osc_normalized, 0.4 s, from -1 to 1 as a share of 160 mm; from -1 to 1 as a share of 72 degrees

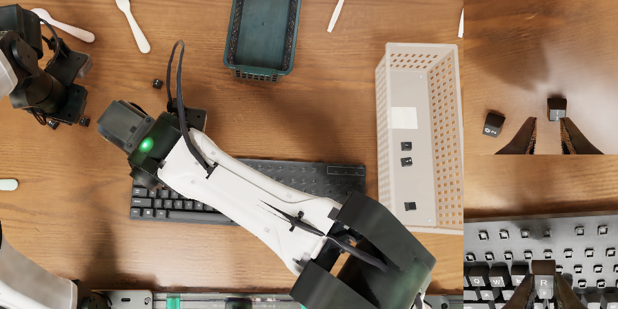R 244 99 65, 8 5 -100, -11 -99 -6, 14. L 356 320 42, 4 1 -100, -25 -97 -2, 19. Camera 133 3 719, 21 2 -98, 1 -100 -2

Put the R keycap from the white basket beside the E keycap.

[-0.003, 0.004, -0.006, 0.000, 0.000, 0.000, 0.82, 0.000, 0.000, 0.000, 0.004, 0.000, -0.001, 0.62]
